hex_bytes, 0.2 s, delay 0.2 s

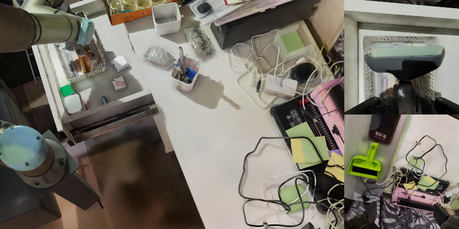R 326 938 26, 35 88 32, -65 -1 76, 88. L -351 1396 762, 9 99 -4, 92 -7 40, 25. Camera 1371, 0 95 32, 100 0 0

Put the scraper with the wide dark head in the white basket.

8008008008008008000008017F286E800800800FFE
